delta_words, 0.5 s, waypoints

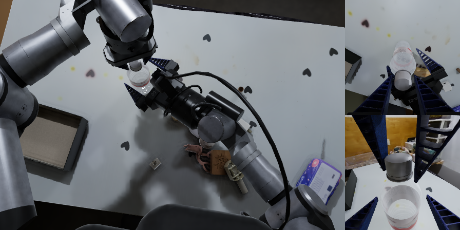R -98 879 287, -78 21 59, 61 0 79, 95. L -96 809 286, 0 100 0, 94 0 33, 44. Camera 1018, 0 98 18, 100 0 0

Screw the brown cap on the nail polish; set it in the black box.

R right 53 up 11 near 37 tipaway 0 open 1 L right 5 up 46 near 9 tipnear 1 ccw 6 tipright 3 open 1
